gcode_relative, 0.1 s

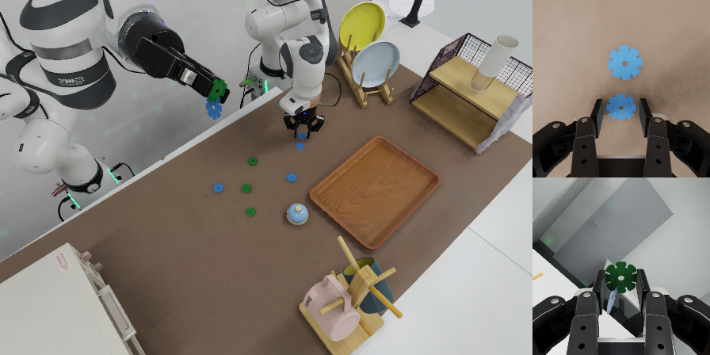R 561 -202 637, 100 5 6, -1 -68 74, 32. L 338 248 11, 0 1 -100, -75 -66 0, 43. Camera 877 -376 957, -42 36 -83, 65 76 -1

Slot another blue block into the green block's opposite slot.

T1 G91 G1 X0.0 Y0.0 Z0.0 A0.0 B0.0 C0.0 S0.0
T2 G91 G1 X0.0 Y0.0 Z0.0 A0.2 B-0.2 C-0.1 S37.2
